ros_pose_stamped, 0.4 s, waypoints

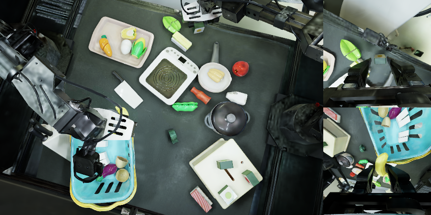R 161 -91 190, -3 20 -98, 3 -98 -20, 30. L -267 45 40, -19 -11 -98, -46 89 -1, 49. Camera 163 30 750, -13 -4 -99, -26 96 -1
right_pose: {position: {x: 0.1612, y: -0.0910, z: 0.1902}, orientation: {x: -0.995, y: -0.018, z: 0.011, w: 0.101}}
right_gripper: {position: 0.0301}
left_pose: {position: {x: -0.2675, y: 0.0450, z: 0.0397}, orientation: {x: 0.237, y: -0.965, z: 0.030, w: 0.107}}
left_gripper: {position: 0.0486}

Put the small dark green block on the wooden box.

right_pose: {position: {x: 0.0956, y: -0.0756, z: 0.1911}, orientation: {x: -0.994, y: 0.008, z: 0.002, w: 0.110}}
right_gripper: {position: 0.0167}
left_pose: {position: {x: -0.2663, y: 0.0484, z: 0.0300}, orientation: {x: 0.238, y: -0.966, z: 0.021, w: 0.102}}
left_gripper: {position: 0.0495}
